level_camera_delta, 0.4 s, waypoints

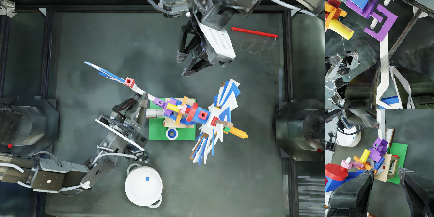R 37 419 132, -49 74 -46, -20 42 88, 32. L -59 471 74, 53 20 82, -75 58 34, 11. Camera 694, -2 100 9, 100 2 0

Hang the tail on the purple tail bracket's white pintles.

R500500500500500500501 L499507501500500500489
